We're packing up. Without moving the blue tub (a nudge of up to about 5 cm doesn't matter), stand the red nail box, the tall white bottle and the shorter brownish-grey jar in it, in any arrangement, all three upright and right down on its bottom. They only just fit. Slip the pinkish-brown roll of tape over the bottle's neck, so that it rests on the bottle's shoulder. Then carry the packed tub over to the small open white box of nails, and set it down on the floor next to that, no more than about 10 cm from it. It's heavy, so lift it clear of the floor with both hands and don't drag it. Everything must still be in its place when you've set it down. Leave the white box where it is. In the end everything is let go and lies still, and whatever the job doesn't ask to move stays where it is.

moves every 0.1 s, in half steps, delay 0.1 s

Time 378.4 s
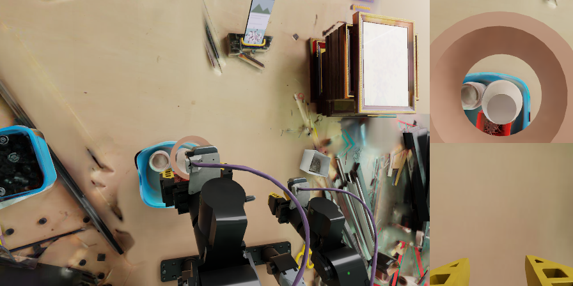C603 R585644210496591541599499510038 L513610236490584553599504512087

L504458500522510495490
L502464500522510495490
L502462500522510495490
L504454502524510495490
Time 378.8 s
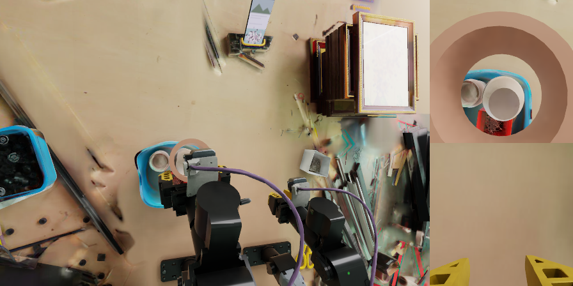C603 R585644210496591541599499510038 L512612235491584553599504511087

L506448506524508495490
L508448506524508495490
L508450506522508495490
L506450506522508495490
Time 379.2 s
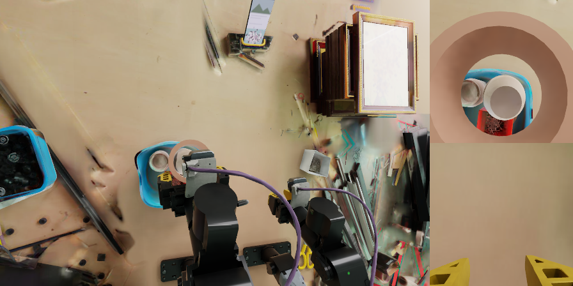C603 R585644210496591541599499510038 L512612235491584553599504510087

L508450506522508495490
L506450506522508495490
L506450506522508495490
L506450506522508495490
L506450506522508495490
L506450506522508495490
L506454506520506497490
L508462506518506497490
L506466506516506497490
